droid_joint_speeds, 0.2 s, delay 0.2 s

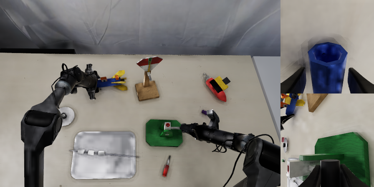R joints -25 108 -32 83 59 -81, 297 -233 79, 44 73 -53, -3 -58 -81, 23. L joints -9 139 -105 -27 40 -86, 543 154 25, 38 -32 -87, 93 12 36, 51. Camera -4 -3 926, 48 -5 -88, -2 -100 4

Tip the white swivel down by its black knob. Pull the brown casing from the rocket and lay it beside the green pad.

[0.00, 0.00, 0.00, 0.00, 0.00, 0.00, 1.00, 0.00, 0.00, 0.00, 0.00, 0.00, 0.00, 1.00]
